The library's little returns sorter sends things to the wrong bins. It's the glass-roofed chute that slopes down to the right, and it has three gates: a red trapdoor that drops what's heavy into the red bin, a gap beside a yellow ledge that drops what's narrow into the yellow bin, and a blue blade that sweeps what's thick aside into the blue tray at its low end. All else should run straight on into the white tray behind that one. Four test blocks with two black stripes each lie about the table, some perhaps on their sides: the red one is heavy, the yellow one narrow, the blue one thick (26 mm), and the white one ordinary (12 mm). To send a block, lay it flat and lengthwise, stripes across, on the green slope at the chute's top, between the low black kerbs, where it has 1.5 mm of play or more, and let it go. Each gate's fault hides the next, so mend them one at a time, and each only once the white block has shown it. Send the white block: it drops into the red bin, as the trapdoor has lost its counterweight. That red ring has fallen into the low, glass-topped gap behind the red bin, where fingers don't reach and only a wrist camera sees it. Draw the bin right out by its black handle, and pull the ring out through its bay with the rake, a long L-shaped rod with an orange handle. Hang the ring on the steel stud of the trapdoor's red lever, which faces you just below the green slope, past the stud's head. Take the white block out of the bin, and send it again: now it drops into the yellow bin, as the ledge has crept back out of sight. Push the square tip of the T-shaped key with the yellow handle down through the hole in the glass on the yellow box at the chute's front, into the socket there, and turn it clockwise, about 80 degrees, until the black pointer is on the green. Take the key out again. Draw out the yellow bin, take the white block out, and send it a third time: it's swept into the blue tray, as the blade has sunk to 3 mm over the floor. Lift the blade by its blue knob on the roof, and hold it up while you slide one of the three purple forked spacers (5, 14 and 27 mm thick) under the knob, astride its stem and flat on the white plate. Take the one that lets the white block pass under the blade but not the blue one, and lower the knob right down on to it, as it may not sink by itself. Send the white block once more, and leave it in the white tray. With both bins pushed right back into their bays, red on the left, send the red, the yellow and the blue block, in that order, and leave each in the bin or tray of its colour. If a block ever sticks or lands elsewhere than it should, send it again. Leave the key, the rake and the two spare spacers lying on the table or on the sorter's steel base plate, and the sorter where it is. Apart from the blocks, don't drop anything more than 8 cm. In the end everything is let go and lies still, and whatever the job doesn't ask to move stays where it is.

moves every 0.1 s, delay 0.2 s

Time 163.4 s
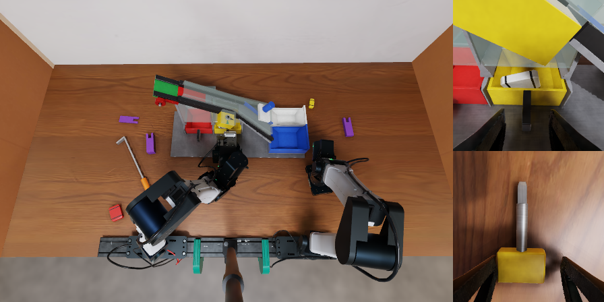C571 R587727294525597503514499401057 L504709334502537593600501498040

R502495508
R502495508
R502495508
R502495508
R502495508
R502495508
R502495508
R502495508
R502495508
R502495508
R502495508
R502495508
R502495508
R502495508
R501485507502497498500
R500476507501495498500
R500473509500489498500
R502472520504483497500
R503475525504478496505
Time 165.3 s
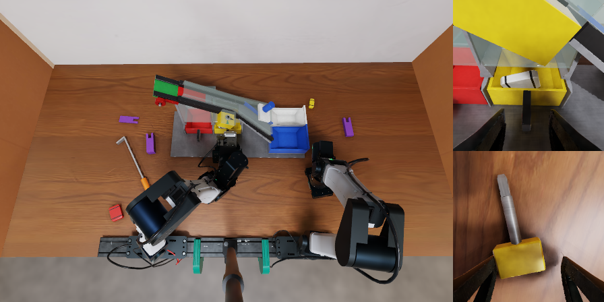C571 R586726290525597497516493402058 L504709334502537593600500498040

R503478523502474495505
R504480522501472495500
R505480522501471494500
R505480522501471494500
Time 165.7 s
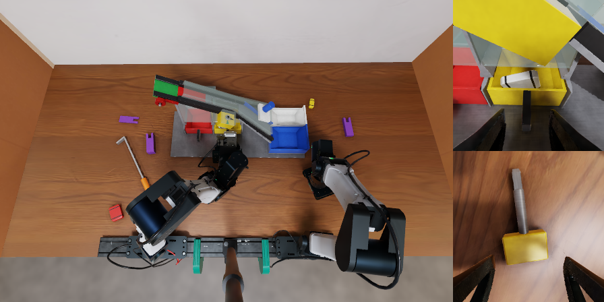C571 R585724290525597497535488407062 L504709334502537593600500498040

R506480522500470493500
R507480521500470493507
R507479521500470493507
R507479521500471493505
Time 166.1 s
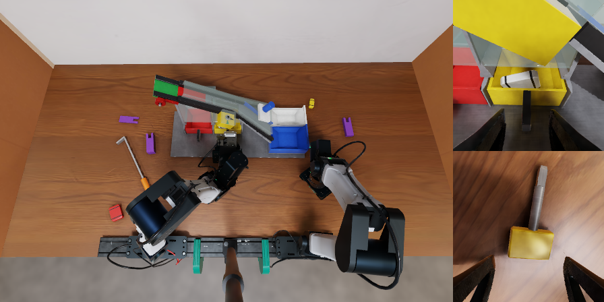C571 R584724290525597497558482421064 L504709334502537593600500498040

R507479522500471493500
R506479522500471493500
R506479522500470493500
R506479522500470493505
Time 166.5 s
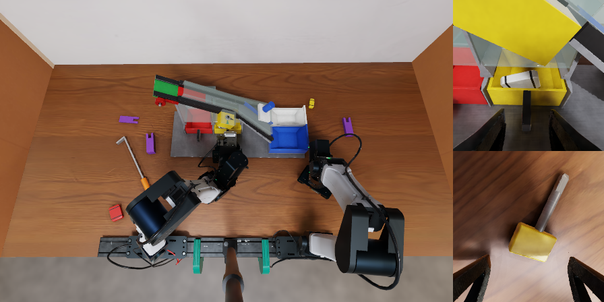C571 R584723290527596497577476441070 L504709334502537593600500498040

R506479522500470493505
R506480521499471493505
R506480521499471493500
R506480521499471493500
